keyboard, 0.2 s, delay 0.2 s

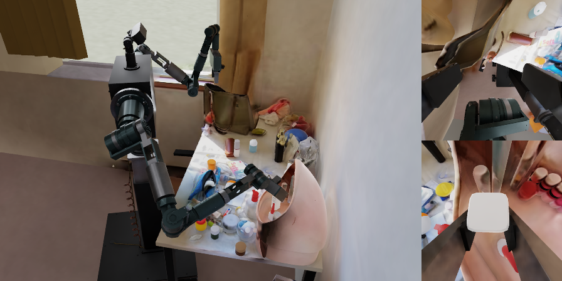R 281 966 1020, 50 77 40, 62 1 -78, 29. L 26 784 1794, 0 100 -2, 15 -2 -99, 80. Camera 1162, 0 56 83, 100 0 0

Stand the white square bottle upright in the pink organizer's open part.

R> f3 x4
